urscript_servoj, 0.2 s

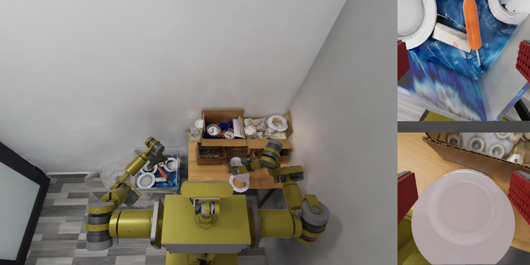R joints 158 -83 -109 -116 57 147 42, 339 -212 115, 32 15 -94, 36 -93 -3, 72. L joints -118 -86 132 -79 -21 98 -71, 496 310 -175, 0 0 -100, 51 -86 0, 83. Camera -183 30 1258, 56 -1 -83, 0 -100 0
servoj([2.7526, -1.4539, -1.9081, -2.0196, 0.9997, 2.5688, 0.7283]) # right
rq_move(35) # right
servoj([-2.0674, -1.4993, 2.3016, -1.3777, -0.3748, 1.7073, -1.2366]) # left
rq_move(1) # left

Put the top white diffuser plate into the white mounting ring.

servoj([2.6190, -1.4371, -1.9857, -2.0618, 0.8121, 2.5069, 0.7902]) # right
rq_move(48) # right
servoj([-2.0606, -1.4983, 2.3031, -1.3799, -0.3747, 1.7066, -1.2363]) # left
